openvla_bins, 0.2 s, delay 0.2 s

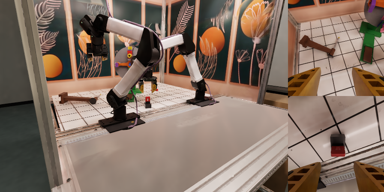R 22 -29 963, -1 97 26, 99 -4 17, 51. L -258 -205 873, -26 41 88, 94 -9 32, 48. Camera 328, 0 -96 -26

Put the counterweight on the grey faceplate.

128 137 131 128 128 128 143 128 128 128 128 128 128 133
